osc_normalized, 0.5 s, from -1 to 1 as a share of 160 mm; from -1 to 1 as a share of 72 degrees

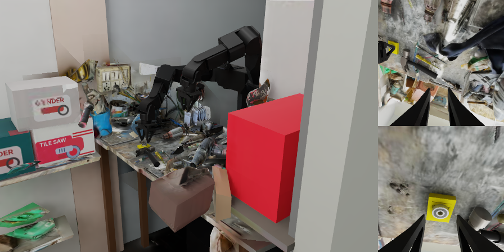R 605 9 43, 11 3 -99, -25 97 0, 44. L 514 253 255, 6 -16 -98, -34 93 -17, 23. Camera 1378 1548 740, -53 -78 -34, -83 56 0

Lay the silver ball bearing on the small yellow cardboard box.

[-0.004, -0.008, 0.488, 0.000, -0.001, 0.000, 0.12, 0.000, 0.000, 0.000, 0.000, 0.000, 0.000, 0.55]
